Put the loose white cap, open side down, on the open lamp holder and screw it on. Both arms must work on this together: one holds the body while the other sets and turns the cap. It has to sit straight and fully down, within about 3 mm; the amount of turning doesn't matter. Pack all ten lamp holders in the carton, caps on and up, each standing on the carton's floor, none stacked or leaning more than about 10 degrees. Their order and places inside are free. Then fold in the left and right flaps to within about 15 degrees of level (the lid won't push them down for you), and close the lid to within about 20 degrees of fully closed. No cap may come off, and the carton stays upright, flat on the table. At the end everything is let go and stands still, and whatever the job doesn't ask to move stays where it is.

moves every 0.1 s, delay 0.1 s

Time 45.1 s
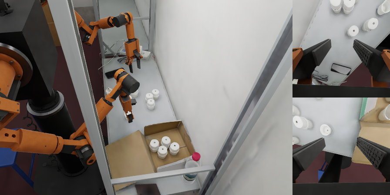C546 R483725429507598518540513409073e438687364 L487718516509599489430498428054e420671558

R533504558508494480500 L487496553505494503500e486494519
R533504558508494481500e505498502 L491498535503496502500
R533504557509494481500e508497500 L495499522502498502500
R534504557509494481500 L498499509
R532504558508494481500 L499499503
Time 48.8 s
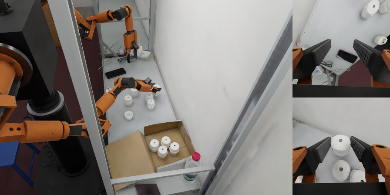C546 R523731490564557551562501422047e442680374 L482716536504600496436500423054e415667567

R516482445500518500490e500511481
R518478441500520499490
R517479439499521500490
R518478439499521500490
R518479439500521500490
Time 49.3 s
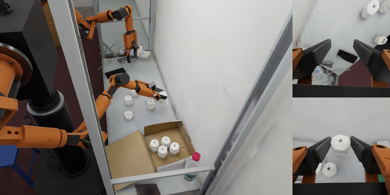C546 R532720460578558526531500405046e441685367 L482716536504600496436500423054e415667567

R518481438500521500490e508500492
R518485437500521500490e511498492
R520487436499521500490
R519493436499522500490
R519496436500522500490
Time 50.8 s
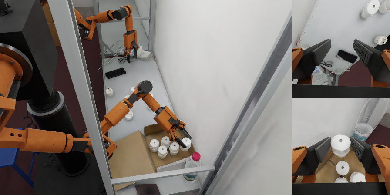C546 R554722383567558454443500418046e452681360 L482716536504600496436500423054e415667567

hold
hold
R502508500
R504516499
R503529498
R501539498
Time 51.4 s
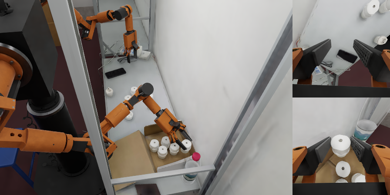C546 R555727383567558454443500418046e452681360 L482716536504600496436500423054e415667567

R499536498
R499527499
R500519500
R500515500
R500508500
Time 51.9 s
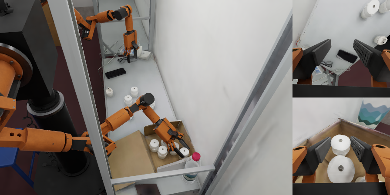C546 R554742382567558454443500418046e450682361 L482716536504600496436500423054e415667567

hold
hold
hold
R500500501500500500514
R500500501500500500509
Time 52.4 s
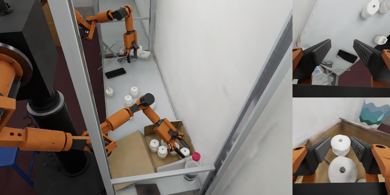C546 R555742382567557454443500418047e451682362 L482716536504600496436500423054e415667567

R499501500500500500507
hold
R500491500
R501482500
R498468505500498501500
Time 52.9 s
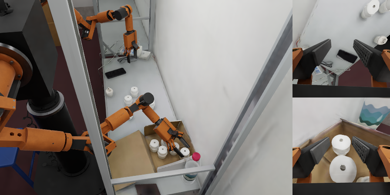C546 R555740383568557454444500417054e450682361 L482716536504600496436500423054e415667567

R496456509500496502500
R489462524500489504500e503503490
R484472537499483506500e500504491
R478486550498477508500
R474497559498473509500
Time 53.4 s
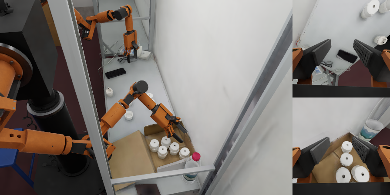C546 R550723396571562468462495407054e451683358 L482716536504600496436500423054e415667567

R472502561498472509500
R473501561499473510500
R473501561499473510500
R473502561498472510500
R473503561498472510500
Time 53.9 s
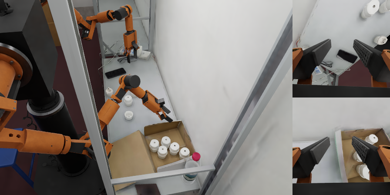C546 R535724427566575501515488402054e450683359 L482716536504600496436500423054e415667567

R473504562499473510500
R473505562499473510500
R473506561498473510500e516478520
R473505560498473509500e515475525
R474504559498473509500
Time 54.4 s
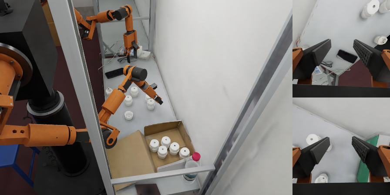C546 R521727460543586528564492424054e455675368 L482716536504600496436500423054e415667567

R478504550499478508500
R482502541500483507500
R488502527499489504500
R492500518500493502500
R496500508500497501500
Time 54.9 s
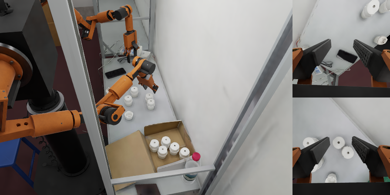C546 R511730481522591536586499450054e459663381 L482716536504600496436500423054e415667567

R499499502
hold
hold
hold
R500510499500500500518
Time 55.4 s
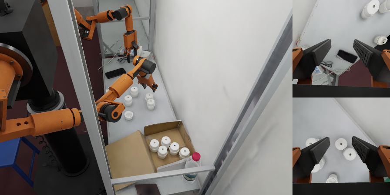C546 R511729482521591537587500451054e458662383 L482716536504600496436500423054e415667567

R500519500500500500518
R499528500500500500514
R499533500
R499528500
R500520500
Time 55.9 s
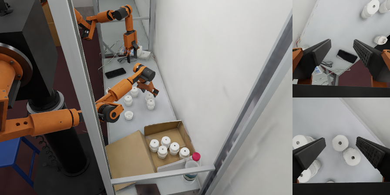C546 R511741482521591537587500451071e456663384 L482716536504600496436500423054e415667567

R500510500
R499502500
hold
hold
hold
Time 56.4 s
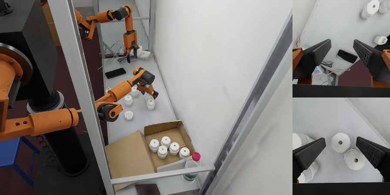C546 R511745482521590537587500451071e455663384 L482716536504600496436500423054e415667567

hold
R500500500500500500460
R500500500500500500460
R500500500500500500468
R500500500500500500484
R500492502500500500484
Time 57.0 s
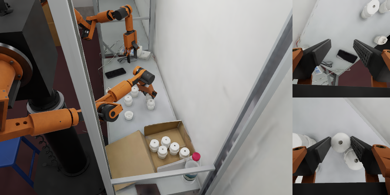C546 R511744483521590537587500451047e455663384 L482716536504600496436500423054e415667567

R499483504500500500484
R500465502
R501451499500501500490
R507456483500510500490
R510465468500519500490
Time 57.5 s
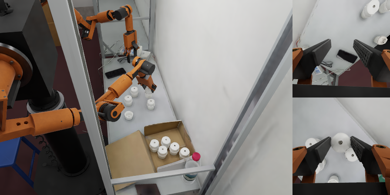C546 R510729482522590537585501448047e458662383 L482716536504600496436500423054e415667567

R514474451499527500490
R516479440499533500490
R517481435499535499490
R518480436500536499490
R517482436500536500490
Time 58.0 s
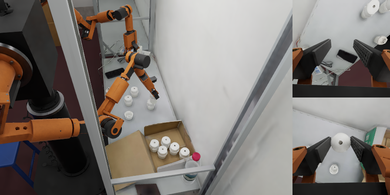C546 R518715454538591519543501410047e460669373 L482716536504600496436500423054e415667567

R517483435499536500490
R517487434499537500490
R517490434500538500490
R517495433500538500490
R517498434499538500490
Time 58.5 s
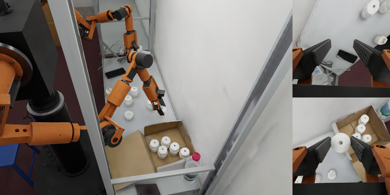C546 R527709419540591490474501403047e462670368 L482716536504600496436500423054e415667567

R517500433499539500490e508495494
R516499433500539500490
R514505440500535500490
R514510446499531500490
R509524463500521501490
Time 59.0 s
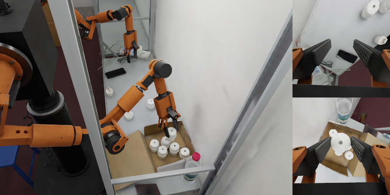C546 R535710386524591466418500443047e467667364 L482716536504600496436500423054e415667567

R506535478500511500490
R501531491500505500490
R500521498
R500509500
R500502500
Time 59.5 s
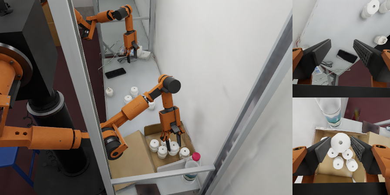C546 R537723377518591462410500457047e466669361 L482716536504600496436500423054e415667567

hold
hold
R501508497
R503516495
R503529494
R502539495
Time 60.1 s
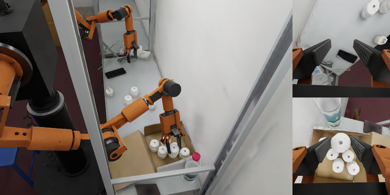C546 R538728376518591462410500457047e465670360 L482716536504600496436500423054e415667567

R501535496
R501527497
R500520498
R501514500
R500508500
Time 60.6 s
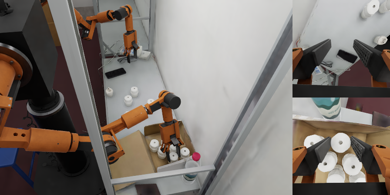C546 R539743374518591462410500457047e463673359 L482716536504600496436500423054e415667567

R500502500
hold
hold
R500500500500500500514
R500500500500500500509
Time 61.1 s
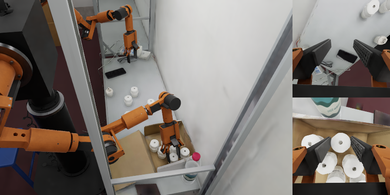C546 R539744374518591462410500457047e463673359 L482716536504600496436500423054e415667567

R500500500500500500507
hold
R500492500
R500484500
R498468504500498500500
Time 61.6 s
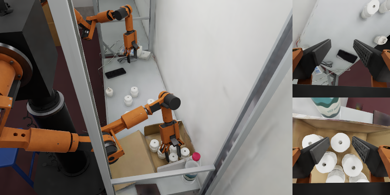C546 R538742375518591462410500457055e463673359 L482716536504600496436500423054e415667567

R497455508500496500500
R492461523500490498500
R486471536500483497500
R478485549499477497500
R475495557499474496500
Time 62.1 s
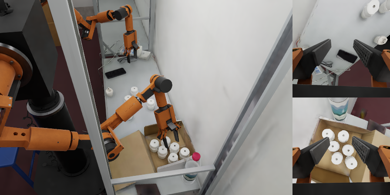C546 R535724386528590466420502440055e461674361 L482716536504600496436500423054e415667567

R473501561500473496500
R474501560500473496500
R474501560500472496500
R473501560500472495500
R473502560500473495500e491505502
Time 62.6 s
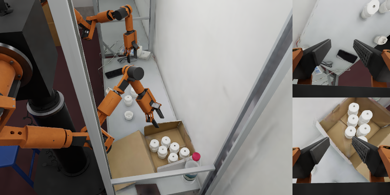C546 R521724418548587485460506408055e449680366 L482716536504600496436500423054e415667567

R473502560500473496500e496502502
R475503559499472496500
R474504560499472496500
R474504560500473496500
R474504560500473496500
